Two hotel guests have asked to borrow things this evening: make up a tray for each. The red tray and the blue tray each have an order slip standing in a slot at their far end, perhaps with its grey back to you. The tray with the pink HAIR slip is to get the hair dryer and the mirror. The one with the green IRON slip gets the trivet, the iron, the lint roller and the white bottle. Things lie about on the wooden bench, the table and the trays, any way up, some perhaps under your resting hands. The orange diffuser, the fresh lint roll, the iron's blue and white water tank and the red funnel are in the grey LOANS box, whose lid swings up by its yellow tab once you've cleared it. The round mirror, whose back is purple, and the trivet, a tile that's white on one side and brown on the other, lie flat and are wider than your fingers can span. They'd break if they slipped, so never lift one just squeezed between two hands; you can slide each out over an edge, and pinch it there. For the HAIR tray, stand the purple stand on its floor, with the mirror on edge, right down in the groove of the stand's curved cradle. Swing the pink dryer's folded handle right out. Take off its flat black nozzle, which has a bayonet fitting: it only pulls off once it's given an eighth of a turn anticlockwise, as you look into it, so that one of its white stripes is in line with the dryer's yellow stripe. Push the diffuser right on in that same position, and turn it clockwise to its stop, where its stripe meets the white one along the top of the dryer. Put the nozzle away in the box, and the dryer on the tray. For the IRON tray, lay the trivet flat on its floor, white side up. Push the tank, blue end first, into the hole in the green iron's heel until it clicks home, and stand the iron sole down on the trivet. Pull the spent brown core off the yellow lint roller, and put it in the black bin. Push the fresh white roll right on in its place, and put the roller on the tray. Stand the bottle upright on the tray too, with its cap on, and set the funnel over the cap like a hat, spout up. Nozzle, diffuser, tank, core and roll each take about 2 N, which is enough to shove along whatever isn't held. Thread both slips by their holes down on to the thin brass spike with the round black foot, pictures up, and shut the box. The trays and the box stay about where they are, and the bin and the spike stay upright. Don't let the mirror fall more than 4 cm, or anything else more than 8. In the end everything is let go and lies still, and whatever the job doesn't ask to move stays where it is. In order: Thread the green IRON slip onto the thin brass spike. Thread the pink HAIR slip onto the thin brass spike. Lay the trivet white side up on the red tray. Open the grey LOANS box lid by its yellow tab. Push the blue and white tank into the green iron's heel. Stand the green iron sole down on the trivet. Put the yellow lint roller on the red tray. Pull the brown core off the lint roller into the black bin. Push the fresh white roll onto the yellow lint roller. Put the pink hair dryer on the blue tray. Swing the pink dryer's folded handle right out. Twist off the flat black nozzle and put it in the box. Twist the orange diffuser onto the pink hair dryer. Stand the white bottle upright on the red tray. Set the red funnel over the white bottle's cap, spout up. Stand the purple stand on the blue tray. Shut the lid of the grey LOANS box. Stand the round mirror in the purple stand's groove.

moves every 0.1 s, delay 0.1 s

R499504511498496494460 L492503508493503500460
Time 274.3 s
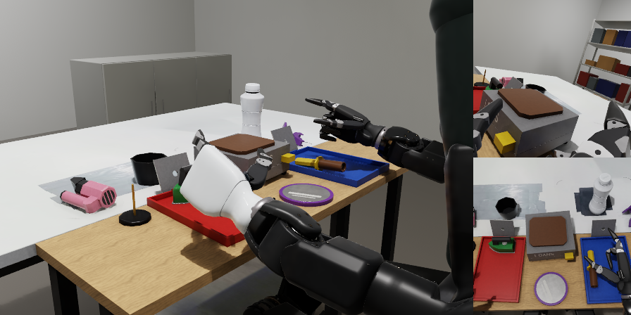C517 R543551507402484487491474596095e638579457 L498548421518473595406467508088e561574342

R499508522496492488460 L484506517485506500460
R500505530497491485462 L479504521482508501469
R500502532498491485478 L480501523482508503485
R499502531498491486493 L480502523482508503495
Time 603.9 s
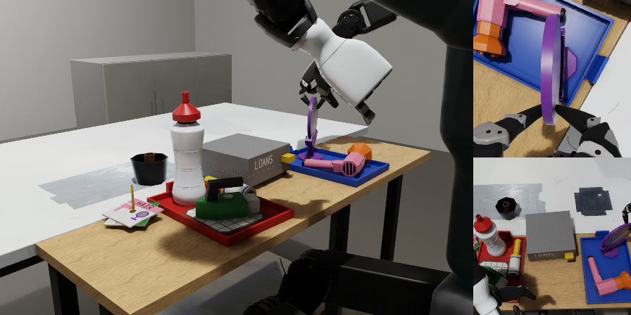C517 R551556537505597477406512531007e622480530 L549538441526575561567532432061e492460396

R499506499
R500506499
R500507499
R500507499
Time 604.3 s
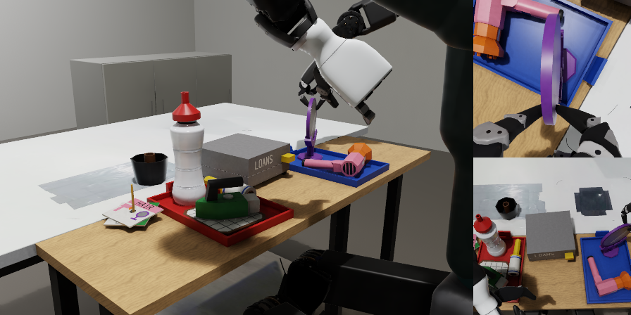C517 R550557537504597477406511531007e621480530 L549538441526575561567532432061e492460396

R500507499
R500505500
R500503500
R500503500
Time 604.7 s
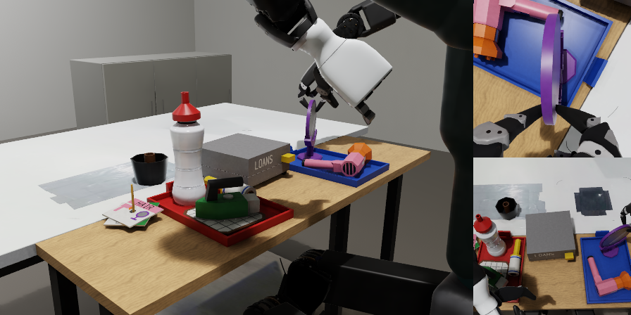C517 R550558536504597477406511531007e621481530 L549538441526575561567532432061e492460396

R500503500
R500500500
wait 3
R500500500500500500540
R500500500500500500540
R500500500500500500525
R500500501500500500510
R500500501500500500505
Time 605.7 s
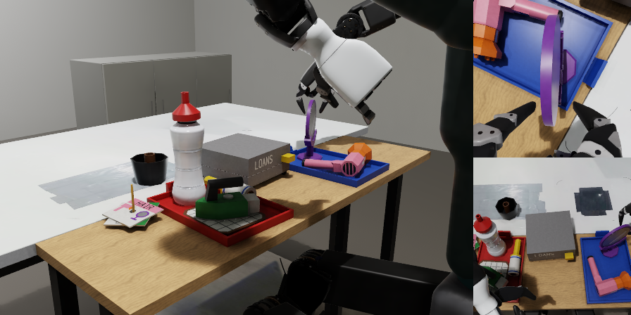C517 R550558536504597477405511531039e621481530 L549538441526575561567532432061e492460396

hold
hold
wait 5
R503489506500500500517
R507478512500500500517
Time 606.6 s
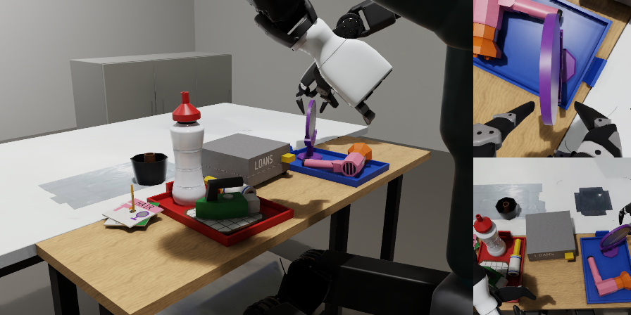C517 R550558536504597477406512531044e621481530 L549538441526575561567532432061e492460396

R514466517500501501509
R520456520
R533457515
R542460510e551485499
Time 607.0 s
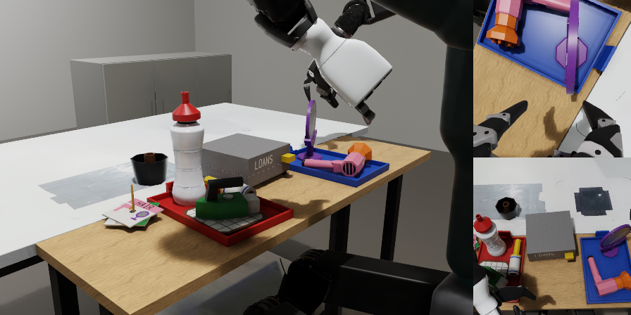C517 R557548541506597477406513530054e627476530 L549538441526575561567532432061e492460396

R537472503e545492499
R526485501
R519493499
R514494499
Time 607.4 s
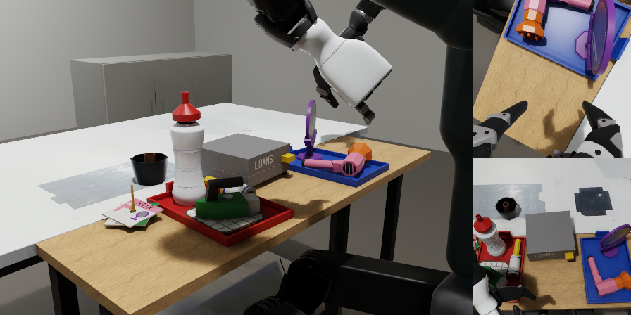C517 R569539542504597477405511531054e641473530 L549538441526575561567532432061e492460396

R512495499
R510496499
R509496499
R509496499e512504500
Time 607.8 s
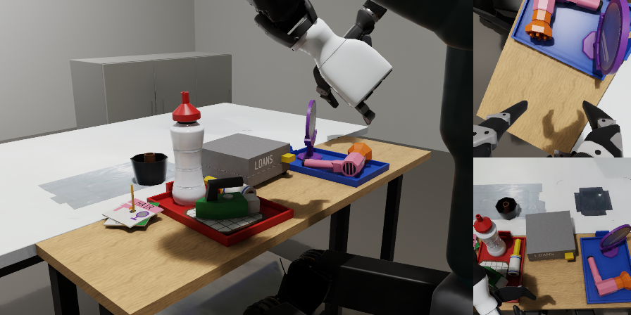C517 R572538541504597476405511531054e645472529 L549538441526575561567532432061e492460396

R509496499e512504500
R507498499
R506502500
R503500500
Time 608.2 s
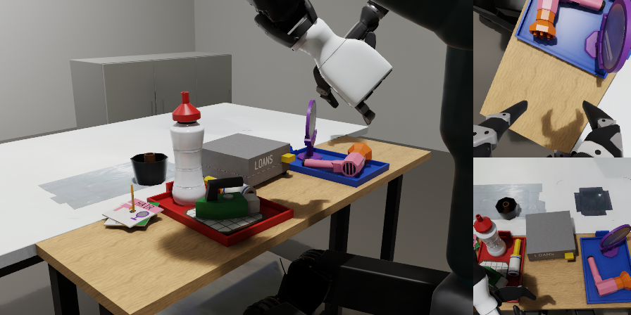C517 R574537541503597477405510531054e648473529 L549538441526575561567532432061e492460396

hold
hold
hold
hold
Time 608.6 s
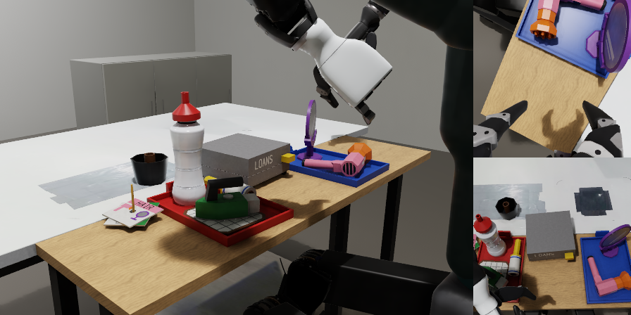C517 R575537541503597477405510531054e649473529 L549538441526575561567532432061e492460396

hold
hold
hold
hold
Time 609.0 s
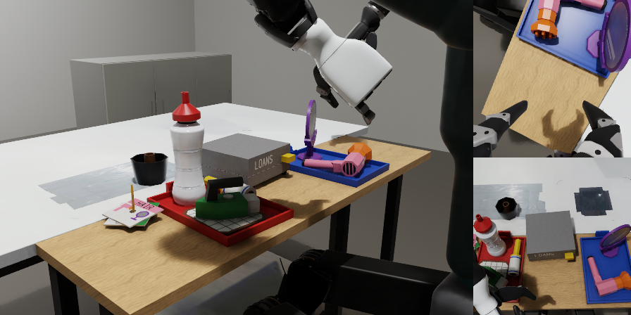C517 R575537541503597477406511531054e649473529 L549538441526575561567532432061e492460396

hold
hold
hold
hold
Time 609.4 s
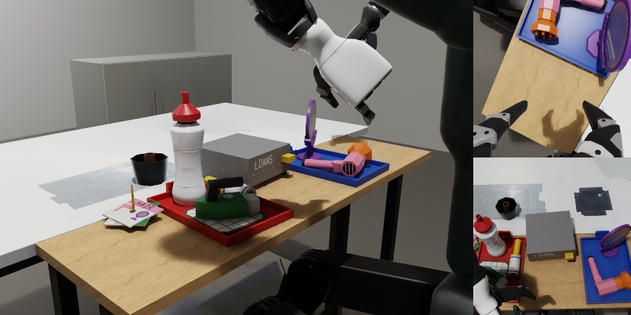C517 R575537541503597477406511531054e649473529 L549538441526575561567532432061e492460396

done
